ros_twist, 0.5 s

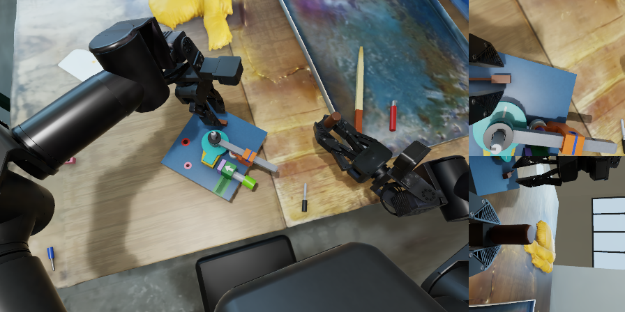R 376 -234 147, 90 40 -18, 40 -91 2, 26. L 489 3 89, -17 -29 -94, -87 50 0, 31. Camera 170 38 709, 31 -8 -95, -25 -97 0

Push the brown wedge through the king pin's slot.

right_twist: {linear: {x: 0.000, y: 0.000, z: 0.000}, angular: {x: 0.00, y: 0.00, z: 0.00}}
right_gripper: {position: 0.000}
left_twist: {linear: {x: -0.003, y: -0.004, z: -0.011}, angular: {x: 0.00, y: 0.00, z: 0.00}}
left_gripper: {position: 0.030}
